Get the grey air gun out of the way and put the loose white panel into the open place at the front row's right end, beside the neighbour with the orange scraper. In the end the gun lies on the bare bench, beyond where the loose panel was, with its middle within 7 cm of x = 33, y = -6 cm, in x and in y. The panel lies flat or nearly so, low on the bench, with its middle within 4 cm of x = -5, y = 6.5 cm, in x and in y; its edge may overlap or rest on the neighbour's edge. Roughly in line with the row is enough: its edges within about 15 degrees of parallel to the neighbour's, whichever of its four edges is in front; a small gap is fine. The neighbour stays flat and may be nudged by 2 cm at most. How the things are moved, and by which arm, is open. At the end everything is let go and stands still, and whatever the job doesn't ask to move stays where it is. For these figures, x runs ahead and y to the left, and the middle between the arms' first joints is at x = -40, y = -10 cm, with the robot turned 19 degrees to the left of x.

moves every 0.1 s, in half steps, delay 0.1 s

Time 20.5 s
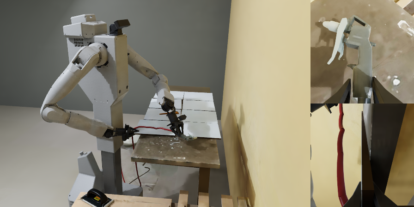C520 R470717695600500500500600499010e329662658 L542702647539578451422500437029e506652782

L505494492e509490495
L504492494
L505494496
L506498498
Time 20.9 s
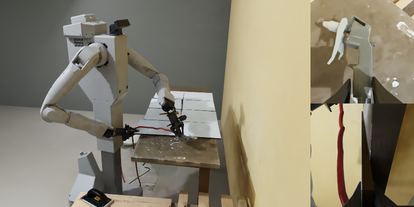C520 R470717695600500500500600499010e329662658 L542702646539578451422500438029e507651781

L505496496
L505496496
L503496497
L503496497
L505498496
L505496496
L503496497
L505496496
L505496496
L503496497
L505496496
L505496496
L503496497
L503496497
L505496496
L503498497
L503498497
L505496496
L505496496
L503496497
L520512478
L538526458
L543530450
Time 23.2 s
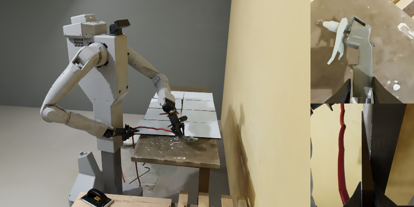C520 R470717695600500500500600499010e329662658 L544704644539578451422499437029e507650778

L534528453
L524526461
L522522468
L523516477
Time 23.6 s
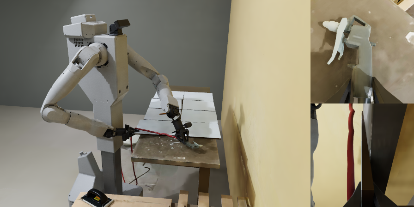C520 R471717695600500500500600499010e329662658 L549711637538578450422499438029e506649769

L518506485
L513506489
L509510490
L507512491
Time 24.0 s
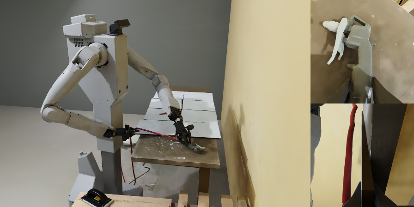C520 R471717695600500500500600499010e329662658 L553714634539578451422499437029e505649765

L505512492
L507510491
L505506492
L502504495
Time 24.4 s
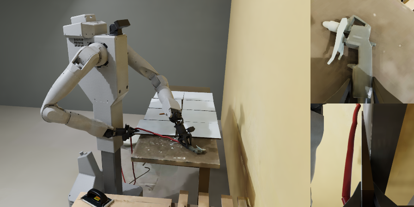C520 R471717695600500500500600499010e329662658 L554716634539578451422500437029e505649763

L501506497
L501504497
hold
hold
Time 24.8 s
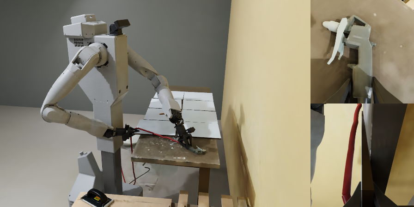C520 R471717695600500500500600499010e329662658 L554717633540577451422500437029e504649762

hold
R500500500500502500527 L499500498499500498522
R500500500500500500527 L500502500499500498522
R501500497498500501521 L500500500500500500519
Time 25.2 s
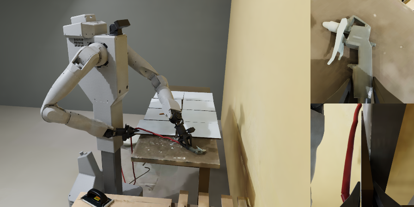C520 R470717696600500500500600500023e329662658 L554717633541577450422500437038e504649762

R501500491 L494506502
R502500489 L492508503
R503500490 L492510503
R503500490 L493510505
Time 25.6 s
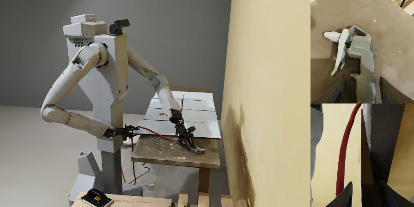C520 R470717696600500501500600501035e329662658 L555716632541576450422500437049e505649762

R494500483 L488492513
R485500478 L483472519
R477500472 L475454526
R471504468 L478450540
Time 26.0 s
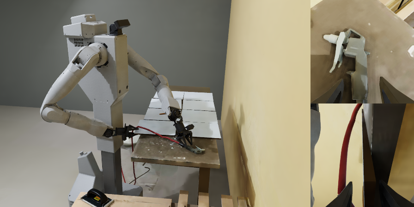C520 R469717696600499501501600501035e328662658 L552710632541576449422500437049e506648764

R470504466 L480452544
R474502469 L475458543
R474502471 L473466542
R480502473 L474474535
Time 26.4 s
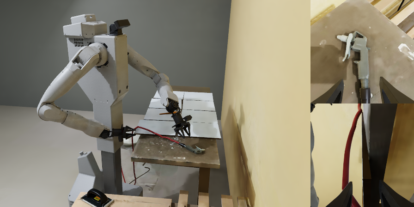C520 R464717692600500501500600501035e325658655 L549697638542575449422501437049e508648772

R483502476 L479486531
R489502481 L481494528
R494502485 L484504521e511490517
R494500485 L487504517e512486515
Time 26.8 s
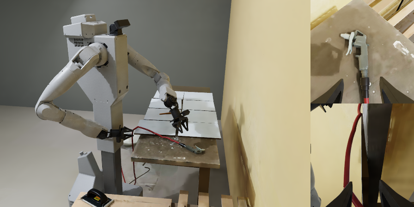C520 R461717690600500501500600501035e324656653 L546691642541575449422500437049e510647777

R494500483 L492500518
R494500483 L494492517
R494502483 L493494515
R494500485 L491500516
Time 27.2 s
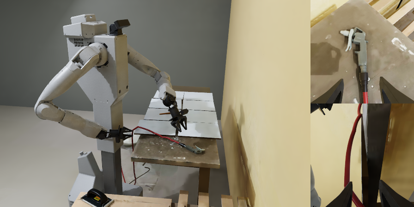C520 R460717689600500501500600501035e323655653 L544690643541575449422500437049e511645779

R494500485 L489500517e513486512
R496500484 L491502516e515482512
R499502485 L500500513
R500500487 L502506510
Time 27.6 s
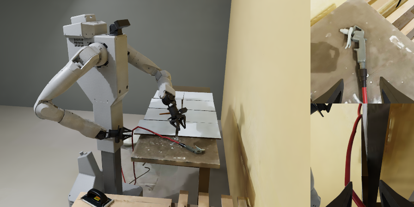C520 R459717688600500501500600501035e322654652 L543688645541576449422500437049e513643780

R501500487e504498488 L497512510
R501500487e504498488 L495512508
R501500487 L496510508
R502500489 L498506505
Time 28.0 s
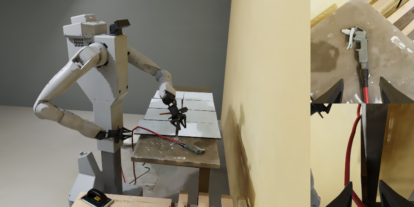C520 R458718688600501501499600501035e322654651 L544688645541576450422500437049e513643781

R502500489 L497504503
R502500493 L497504503
R502500495
hold
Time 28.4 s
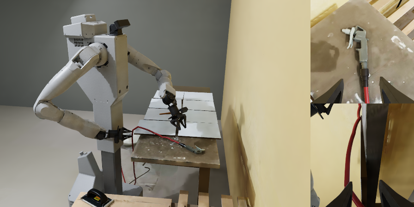C520 R458718687600501500499600500035e322654651 L543688645541576450422500437049e513643781

hold
hold
hold
hold
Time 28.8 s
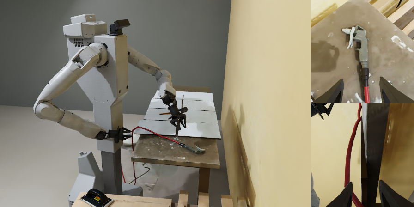C520 R458717687600500500500600500035e323654651 L543688646541576450422500437049e513643781

hold
hold
hold
hold
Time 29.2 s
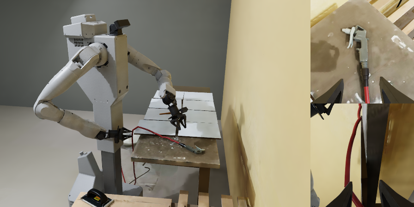C520 R458717687600500500500600500035e323654651 L543688646541576450422500437049e513643781

hold
hold
hold
hold
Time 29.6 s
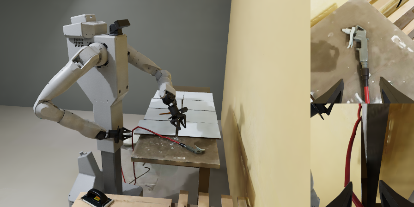C520 R458717687600500500500600500035e323654651 L543688646541576450422500437049e513643781

done
